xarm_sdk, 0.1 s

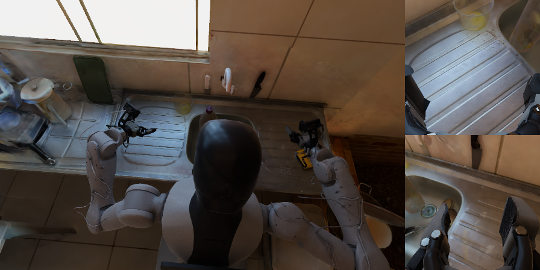R 413 -344 255, 89 39 -24, 40 -92 0, 65. L 411 336 185, 75 -48 -44, -55 -84 -1, 120. Camera -122 36 1106, 47 2 -88, 9 -100 2
right.set_servo_cartesian([412.8, -344.2, 254.7, 179.9, -76.4, 23.9])
right.set_gripper_position(460)
left.set_servo_cartesian([411.3, 336.0, 184.6, -178.2, -63.7, -34.7])
left.set_gripper_position(850)

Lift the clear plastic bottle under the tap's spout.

right.set_servo_cartesian([423.5, -306.9, 251.9, 179.4, -76.9, 25.9])
right.set_gripper_position(457)
left.set_servo_cartesian([419.1, 300.6, 189.5, -177.8, -62.6, -37.0])
